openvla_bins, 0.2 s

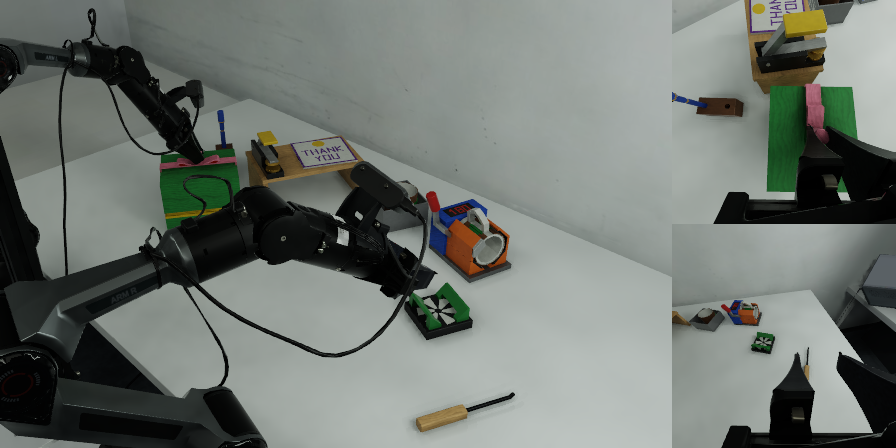R 89 50 796, 70 24 67, 53 45 -72, 49. L -275 -138 1313, 50 67 55, 20 53 -82, 18. Camera 738, -1 -84 -54

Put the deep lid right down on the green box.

128 128 128 128 128 128 127 128 131 130 128 128 128 0
